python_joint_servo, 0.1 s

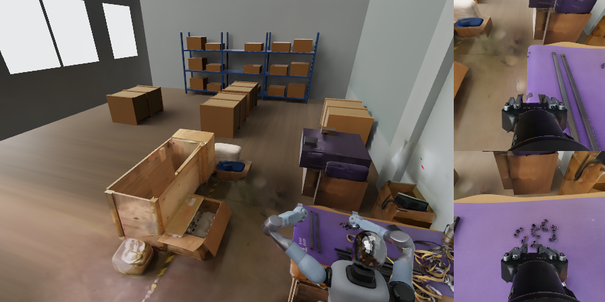R joints -139 -73 87 60 150 -22 41, 773 -128 25, 57 -5 -82, -8 -100 0, 22. L joints -66 -34 102 -98 -139 31 -39, 623 311 115, 57 -1 -82, 1 -100 1, 42. Camera -922 442 1565, 84 27 -47, 31 -95 0
right.servo_j([-2.430, -1.280, 1.518, 1.045, 2.610, -0.379, 0.723])
right.gripper.move(0.022)
left.servo_j([-1.147, -0.587, 1.780, -1.713, -2.426, 0.535, -0.673])
left.gripper.move(0.042)

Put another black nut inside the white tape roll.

right.servo_j([-2.474, -1.269, 1.575, 1.034, 2.563, -0.388, 0.741])
